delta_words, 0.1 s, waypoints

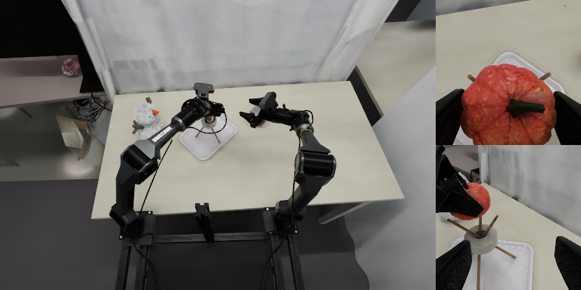R 116 781 601, -80 29 53, 56 2 83, 75. L -56 807 623, 9 78 62, 99 2 -16, 80. Camera 1041, -1 88 48, 100 1 0

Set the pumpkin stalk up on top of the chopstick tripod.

R down 1 tipaway 0 open 1 L right 4 tipaway 1 close 40
